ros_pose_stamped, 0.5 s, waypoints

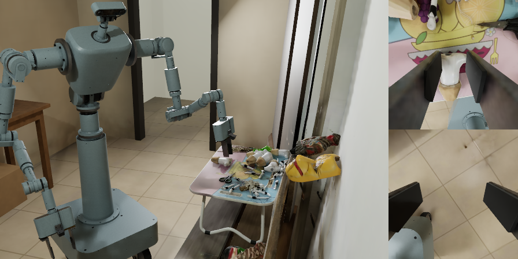R 443 -396 -203, 35 1 -94, -1 -100 -2, 88. L 612 434 77, 17 7 -98, 30 -95 -1, 32. Base. Camera 1851 -857 855, -71 61 -34, 65 76 0
right_pose: {position: {x: 0.4434, y: -0.3962, z: -0.2032}, orientation: {x: -0.984, y: 0.009, z: -0.176, w: 0.009}}
right_gripper: {position: 0.0876}
left_pose: {position: {x: 0.6124, y: 0.4339, z: 0.0773}, orientation: {x: -0.984, y: -0.151, z: -0.091, w: 0.021}}
left_gripper: {position: 0.0323}
base: {forward: 0.0000, left: 0.0000, turn_left: 0.000}

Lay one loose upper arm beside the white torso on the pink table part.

right_pose: {position: {x: 0.4435, y: -0.3960, z: -0.2032}, orientation: {x: -0.984, y: 0.009, z: -0.176, w: 0.009}}
left_pose: {position: {x: 0.7365, y: 0.4514, z: 0.0617}, orientation: {x: -0.975, y: -0.215, z: -0.049, w: 0.016}}
left_gripper: {position: 0.0310}
